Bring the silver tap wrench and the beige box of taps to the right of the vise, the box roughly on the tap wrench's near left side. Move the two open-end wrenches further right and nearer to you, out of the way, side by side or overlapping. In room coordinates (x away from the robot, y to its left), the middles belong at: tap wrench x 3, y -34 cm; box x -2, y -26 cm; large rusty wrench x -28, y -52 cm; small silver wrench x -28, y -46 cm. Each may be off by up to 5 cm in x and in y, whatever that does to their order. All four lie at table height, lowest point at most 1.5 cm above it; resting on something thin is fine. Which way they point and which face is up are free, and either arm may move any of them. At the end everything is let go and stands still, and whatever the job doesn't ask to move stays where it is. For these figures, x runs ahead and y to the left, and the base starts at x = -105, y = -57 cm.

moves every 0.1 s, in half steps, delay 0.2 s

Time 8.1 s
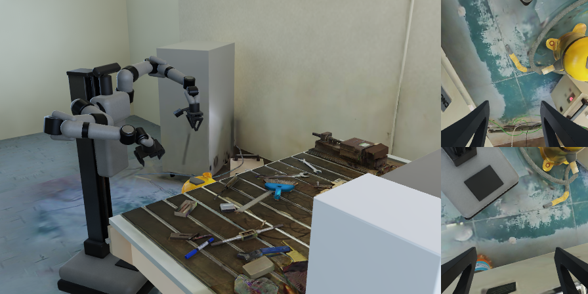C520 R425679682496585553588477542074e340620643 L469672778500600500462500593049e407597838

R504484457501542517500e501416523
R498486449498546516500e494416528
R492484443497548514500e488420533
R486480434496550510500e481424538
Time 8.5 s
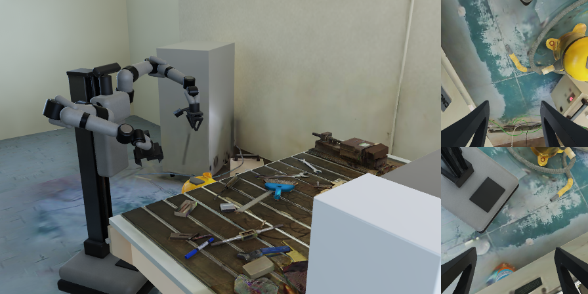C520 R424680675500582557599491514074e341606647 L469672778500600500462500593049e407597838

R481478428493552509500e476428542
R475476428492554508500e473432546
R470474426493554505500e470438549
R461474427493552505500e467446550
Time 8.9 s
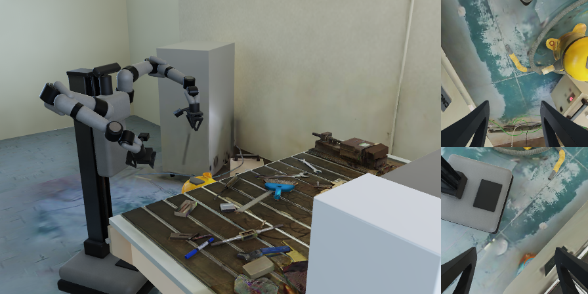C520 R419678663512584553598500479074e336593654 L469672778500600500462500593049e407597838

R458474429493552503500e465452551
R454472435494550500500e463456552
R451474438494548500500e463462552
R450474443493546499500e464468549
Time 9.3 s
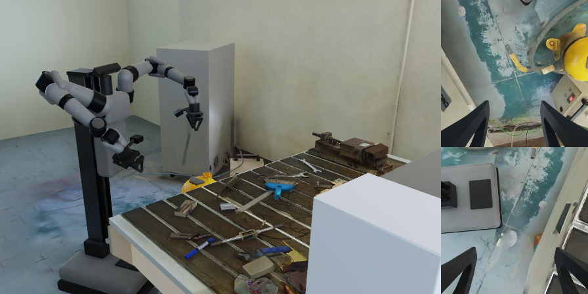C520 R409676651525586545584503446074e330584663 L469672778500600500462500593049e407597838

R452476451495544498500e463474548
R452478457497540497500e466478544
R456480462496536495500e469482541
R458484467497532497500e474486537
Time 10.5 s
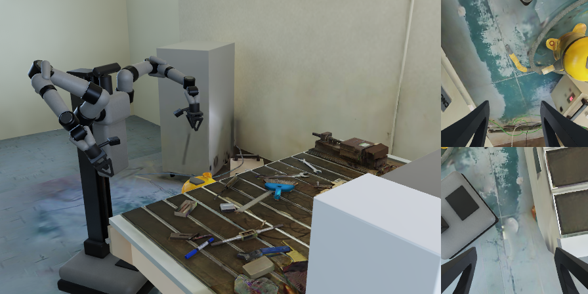C520 R390673637543587524548501412074e318578679 L469672778500600500462500593049e407597838

R500492496
R500492496
R499494498
R499494498
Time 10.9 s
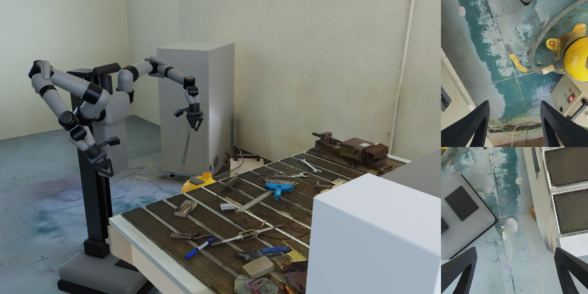C520 R390672637543587524547501412074e318578679 L469672778500600500462500593049e407597838

R499496498
R500496500
R500496500
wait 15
B505500500
B510500501
B515500502
B518500503
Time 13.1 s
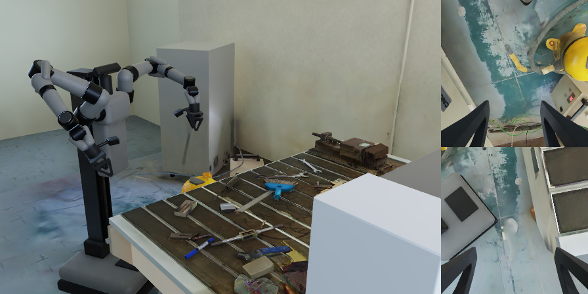C520 R390672637544587524547501412074e319578679 L469672778500600500462500593049e407597837

B519500504
B519501504
B519501504
B519501503
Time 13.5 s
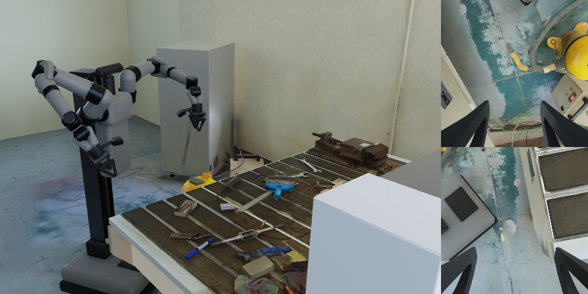C520 R395672635544587524547501412074e323578677 L473672777500600500462500592049e411597836

B519501503
B519501504
B520501504
B520501504
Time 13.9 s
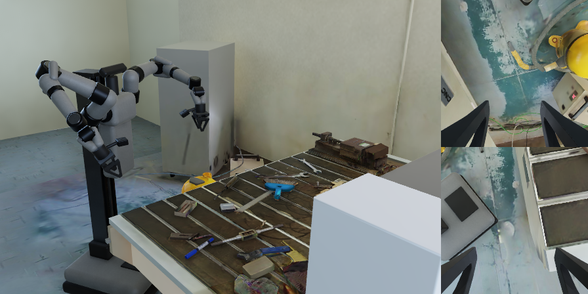C520 R401672634543587525548501412074e328578675 L478672776500600500461500592049e415597835

B520501504
B520501504
B519501503
B519502503
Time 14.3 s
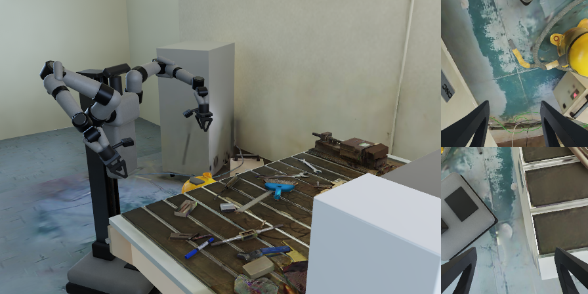C520 R406672632543587525549501413074e334578673 L482672775500600500460500592049e419597833

B519502504
B519502504
B519501504
B519501504
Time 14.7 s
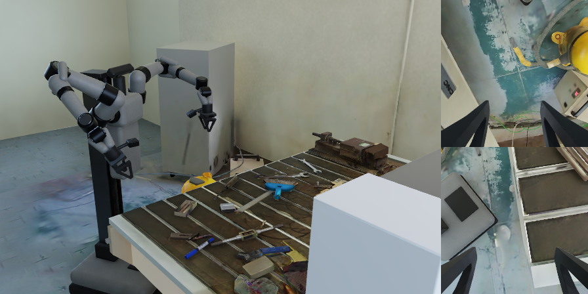C520 R412672631543587525549501413074e339578671 L487672774500600500460500592049e423597832

B519501504
B520501504
B520501503
B520501503
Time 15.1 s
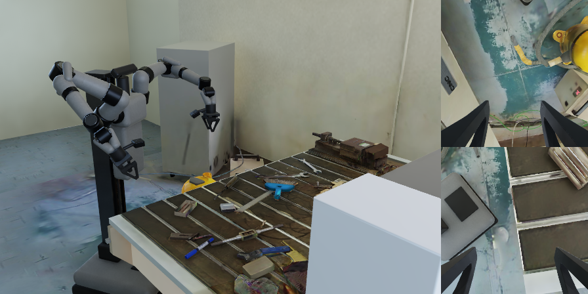C520 R418672629543587526550501413074e344578669 L491672773500600500459500591049e427597831

B519502503
B519502504
B519502504
B519501504
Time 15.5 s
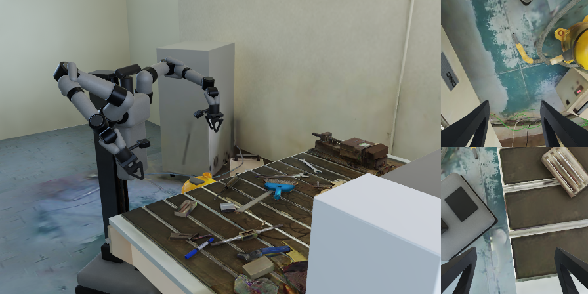C520 R423672628543587526551501414074e349578667 L496672772500600500458500591049e431597829

B519501504
B520501503
B520501503
B520501504
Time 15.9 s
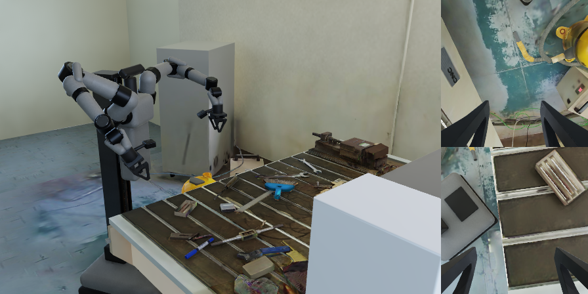C520 R429672627542587526551501414074e355578665 L500672772500600500458500591049e435597828

B519501504
B519501504
B519502504
B519502503
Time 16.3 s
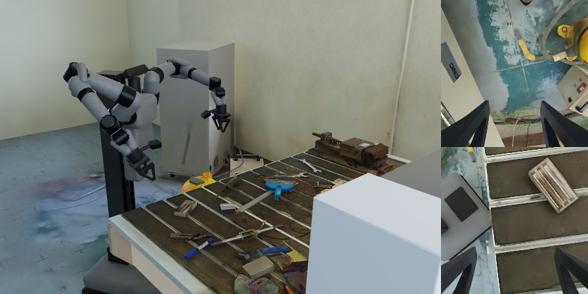C520 R435672625542587526552501415074e360578664 L505672771500600500457500590049e440597827

B520502503
B520501503
B520501504
B519501504
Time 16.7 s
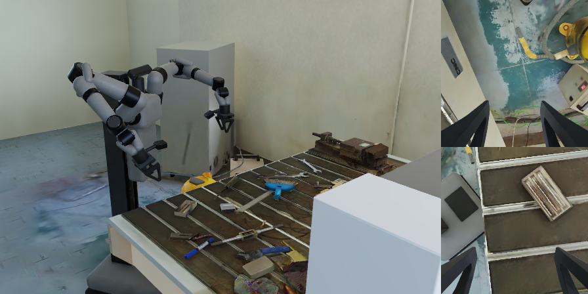C520 R440672624542587527553501415074e365578662 L510672770500600500456500590049e444597826

B519501504
B519501504
B519501504
B519501504
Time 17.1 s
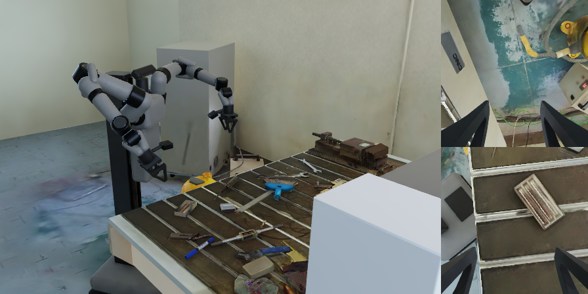C520 R446672623542587527553501415074e371578660 L514672770500600500456500590049e448597825

B519501504
B519502503
B520502503
B520502503
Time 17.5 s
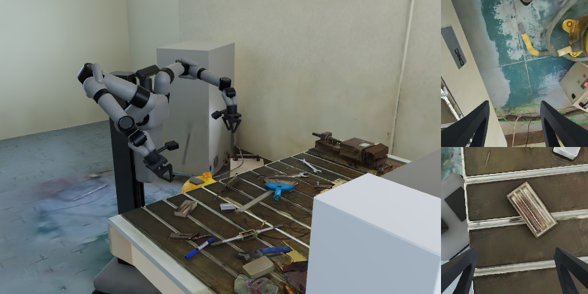C520 R451672622542587527554501416074e376578658 L519672769500600500455500589049e452597824

B520501504
B520501504
B519501504
B519501504
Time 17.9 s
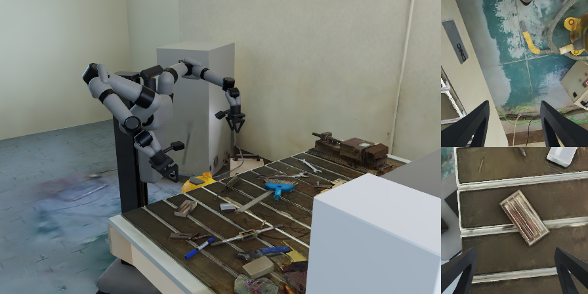C520 R457672621541587528555501416074e382578657 L523672769500600500454500589049e456597823

B519501504
B519501503
B519501503
B519501504
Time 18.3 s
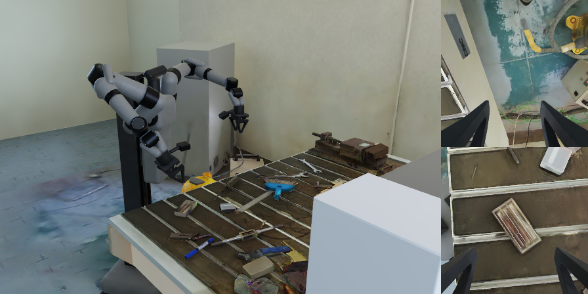C520 R463672620541587528555501417074e387578655 L528672768500600500454500589049e460597821

B519501504
B520502504
B520502503
B520502503
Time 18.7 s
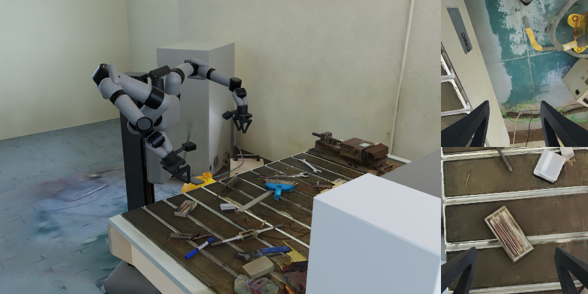C520 R468672619541587528556501417074e392578654 L532672768500600500453500588049e464597820

B520501504
B519501504
B519501504
B519501504
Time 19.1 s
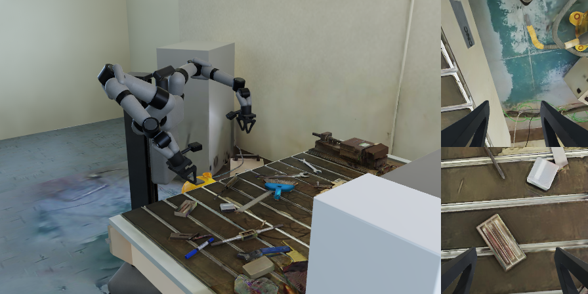C520 R474672618541587529556501417074e398578652 L537672767500600500452500588049e469597819

B519501503
B519501503
B519501504
B520501504
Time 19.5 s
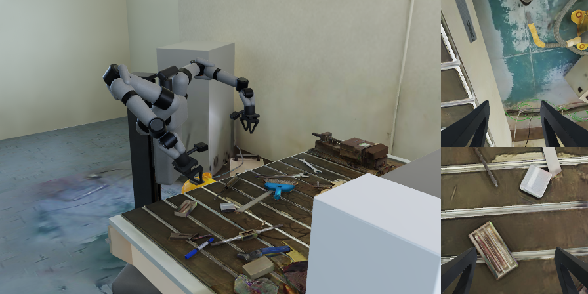C520 R480672617541587529557501418074e403578651 L542672767500600500452500588049e473597819

B520501504
B520502504
B520502503
B519502503
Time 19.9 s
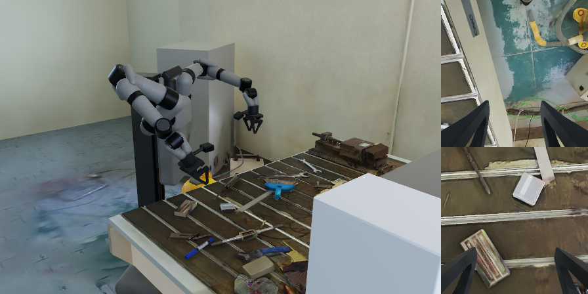C520 R486672616540587529558501418074e409578649 L546672766500600500451500587049e477597818

B519501503
B519501504
B519501504
B519501504
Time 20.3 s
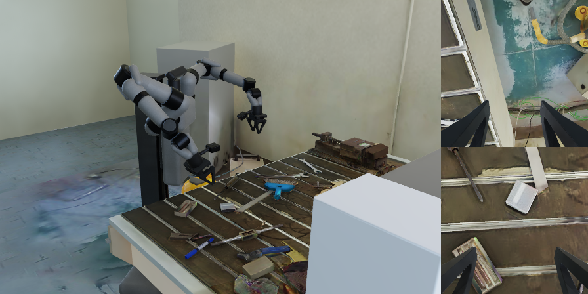C520 R491672616540587530558501419074e414578648 L551672766500600500450500587049e481597817

B519501504
B520501504
B520501503
B520501503
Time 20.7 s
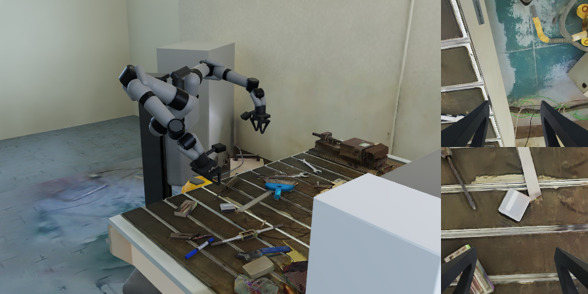C520 R497672615540587530559501419074e420578647 L555672766500600500450500586049e485597816

B520501504
B519501504
B519501504
B519502503
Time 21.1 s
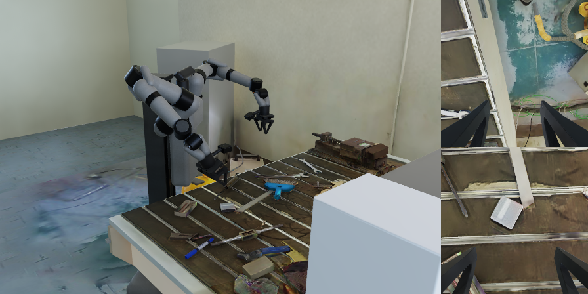C520 R503672614540587530560501420074e425578645 L560672765500600500449500586049e490597815

B519502503
B519502504
B519501504
B520501504
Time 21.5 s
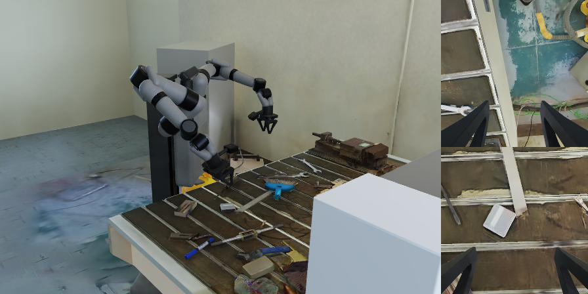C520 R509672613539587530560501420074e431578644 L565672765500600500448500586049e494597814

B520501503
B520501503
B520501504
B519501504
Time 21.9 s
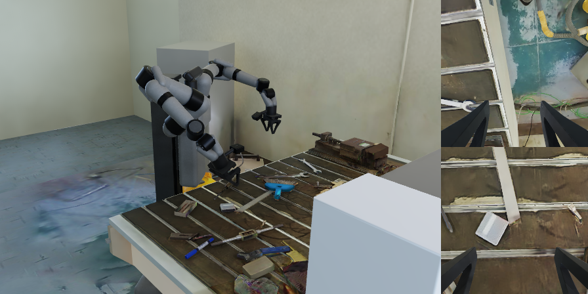C520 R514672613539587531561501421074e436578643 L569672765500600500448500585049e498597814

B519501504
B519501504
B519501504
B519501504
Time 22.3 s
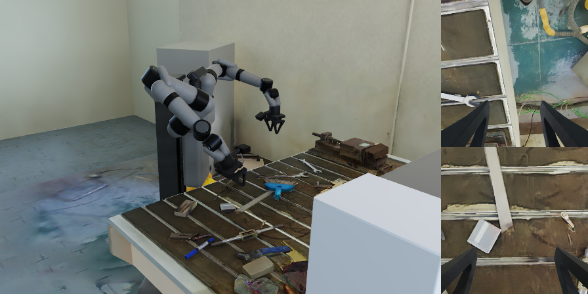C520 R520672612539587531561501421074e442578642 L574672765500600500447500585049e502597813

B520501503
B515501502
B510501501
B505501501
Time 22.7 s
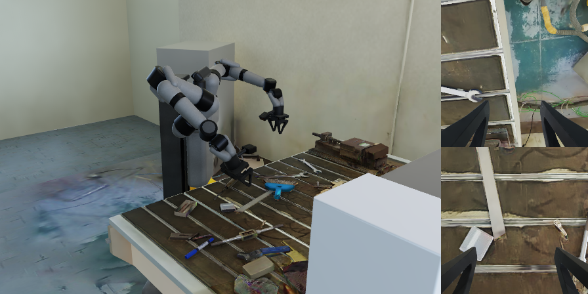C520 R526672612539587531562501421074e447578641 L578672764500600500446500584049e506597812

hold
hold
hold
L499506476500506500500
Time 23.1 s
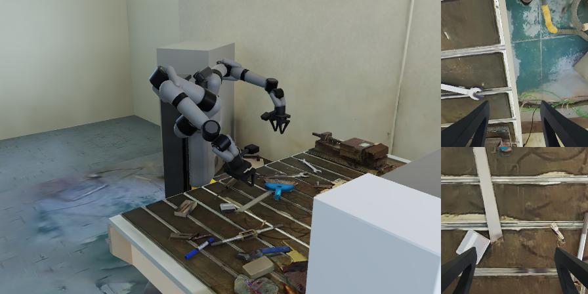C520 R527672611539587531562501422074e448578640 L579672765500600500446500584049e508597812

L498516453500510500500
L498524433498514500500
L494530426498518502500
L494530426498518502500
L494518450498512500500
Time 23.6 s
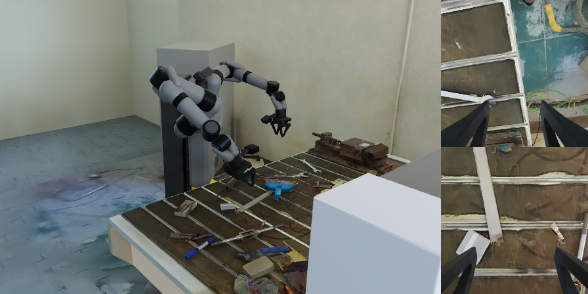C520 R527672612539587531562501422074e448578640 L580676755500600500453500588049e513599811

L495518450498510500500
L498524443500512500500
L494530426500518502500
L494520452500512502500
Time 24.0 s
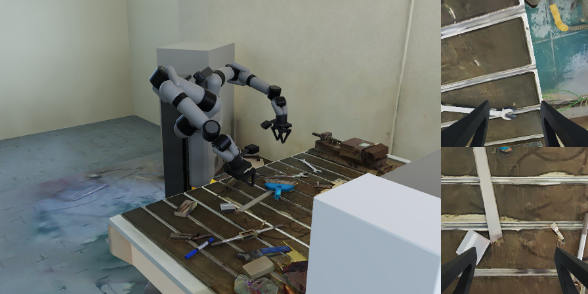C520 R527672612539587532562501422074e448578640 L579680744501600500461500592049e521602808

L496518454500510500500
L499524447500512500500
L493530428500516502500
L495520456500510502500
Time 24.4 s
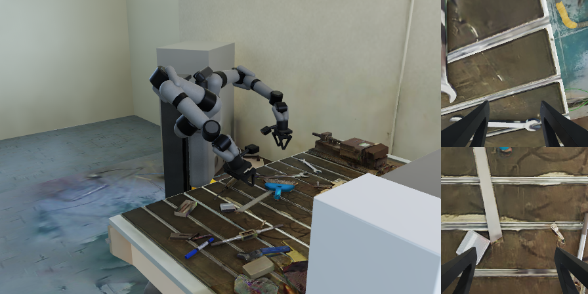C520 R527672612539587532562501422074e448578640 L579684733501600499470501595049e529606805

L498518460500510502500
L499524449502512502500
L497528435500514502500
L494518452500510500500
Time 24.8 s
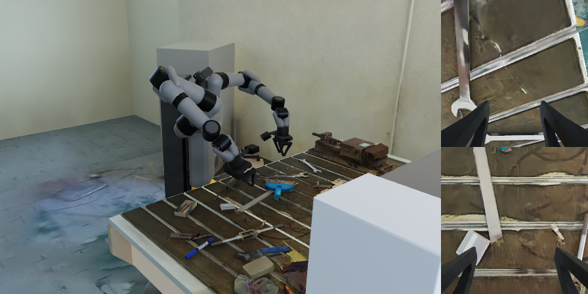C520 R527672612539587532562501422074e448578640 L578689723500600500478500597049e536611800

L499514467500506500500
L502512471502506500500
L502514469502506502500
L498510472500506500500
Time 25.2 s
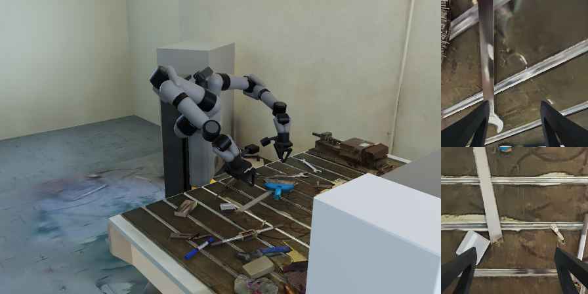C520 R527672612539587532562501422074e449578640 L578692714500600499484501599049e542616795

L502508479500504500500
L501506484
L501504485500504500500
L502504489
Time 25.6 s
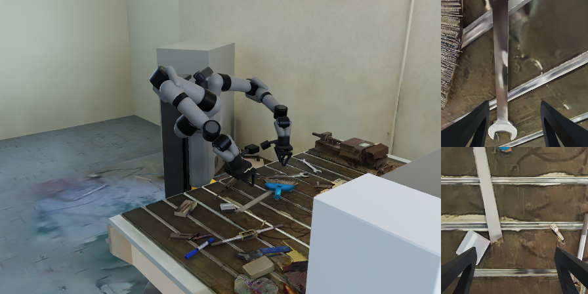C520 R527672612539587532562501422074e449578640 L577694709500600499488501599049e545618791

L503504493
L500502492
L502502491502502500500
L503502493
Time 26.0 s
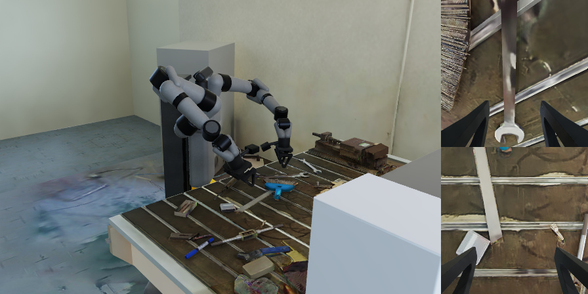C520 R527672612539587532562501422074e449578640 L577695707500600499489501599049e546619790

hold
hold
hold
hold
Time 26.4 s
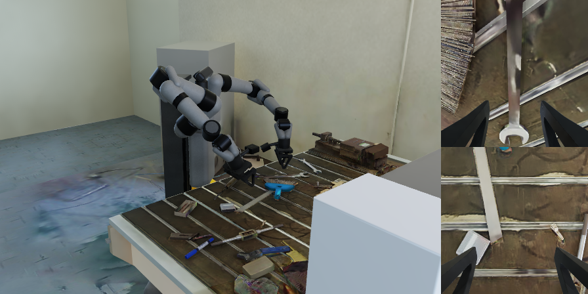C520 R527672612539587532562501422074e449578640 L577696706500600499490501600049e547620789

hold
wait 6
L500502500500502500492
L500506500500502500492
L498508498
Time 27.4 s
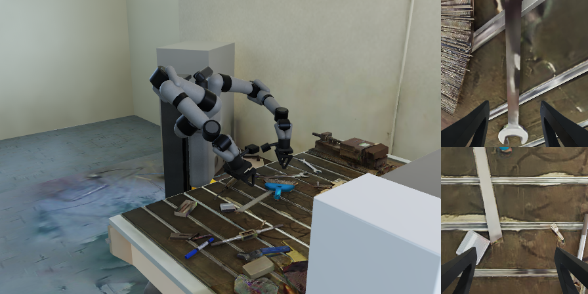C520 R527672612539587532562501422074e449578640 L578696707500600500490500600045e547620789

L497508496
L497506496
L496508499
L496508499
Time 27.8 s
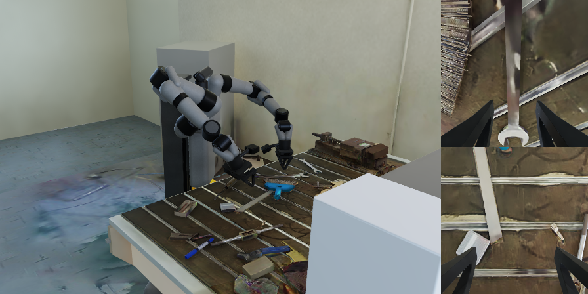C520 R527672612539587532562501422074e449578640 L578697706501600500490500600040e548621788

L495510497
L495510497
L495506497
L498506498
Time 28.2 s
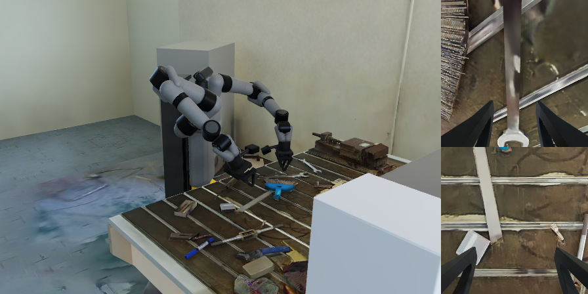C520 R527672612539587532562501422074e449578640 L578699706500600501491500600040e548622788

L498508498
L498512498
L495512497
L497506496
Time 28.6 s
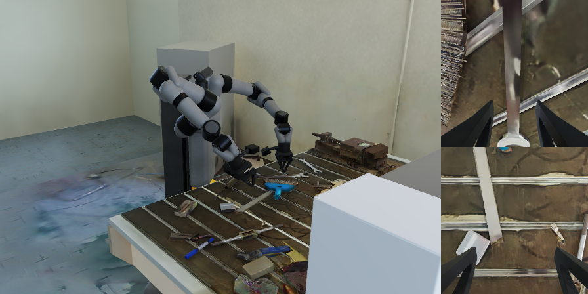C520 R527672612539587532562501422074e449578640 L578701706500600501491499600040e548623788

L497506496
L500508498
L498510498
L495510497
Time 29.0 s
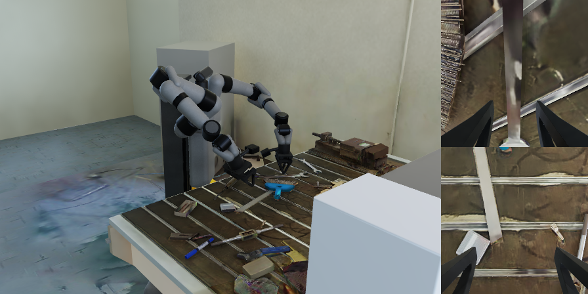C520 R527672612539587532562501422074e449578640 L578703706500600500491500600040e548624787

L497506496
L498506498
L498508498
L498510498
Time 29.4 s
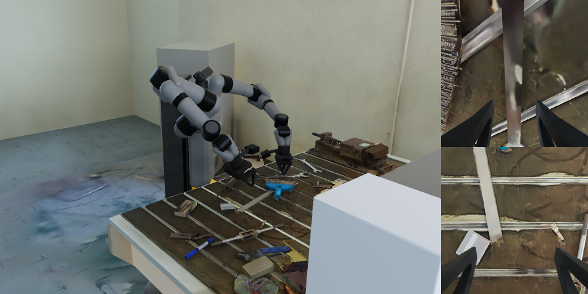C520 R527672612539587532562501422074e449578640 L578704706500600500491500600040e548625787

L497510496
L498506498
L496508499
L498508498
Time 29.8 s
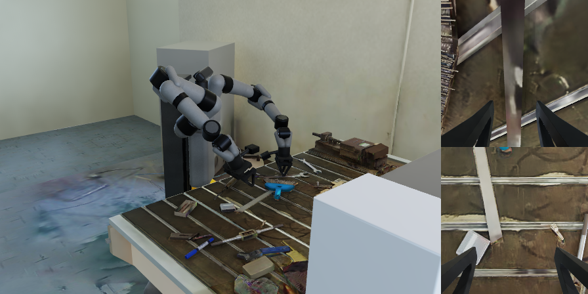C520 R527672612539587532562501422074e449578640 L578706706500600501491500600040e549626787

L498508498
L498508498
L498510498
L498508498
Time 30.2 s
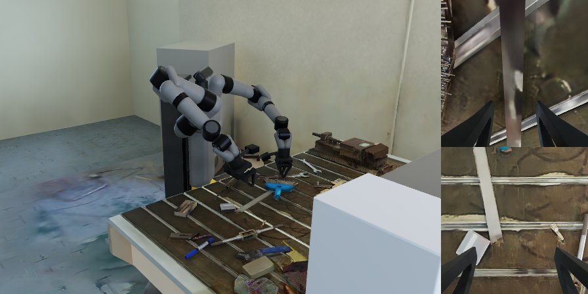C520 R527672612539587532562501422074e449578640 L578708706500600500491500600040e549626787

L497508496
L500500500
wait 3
L500502500500500500460
L500502500500500500460
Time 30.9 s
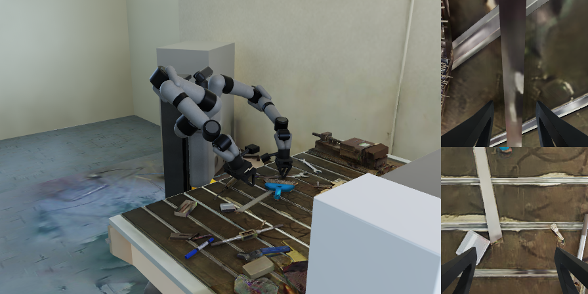C520 R527672612539587532562501422074e449578640 L578708706501600500491500600040e549627787

L498502502500500500475
L496502503502500500485
L496482501502500500485
L496462501500500500485
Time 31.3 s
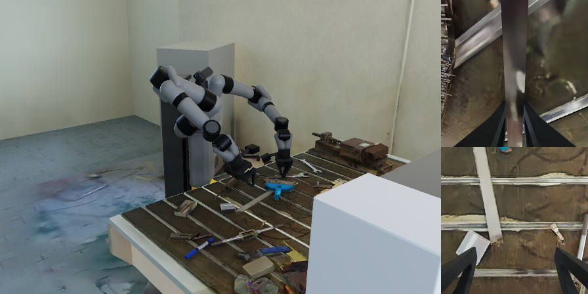C520 R527672612539587532562501422074e449578640 L578708706501600500491501600016e549626787

L498434500
L503410495
L509432492
L503468493
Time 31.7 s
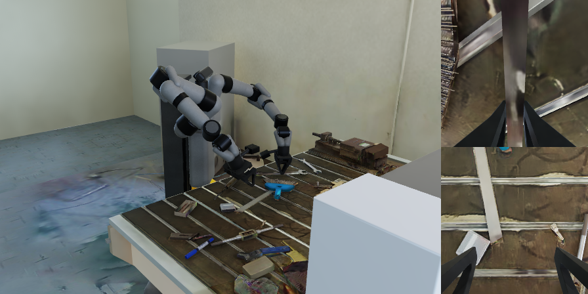C520 R527672612539587532562501422074e449578640 L577700707499600500489500599016e548623788

L495490497
L496492499
L495490497
L495492497
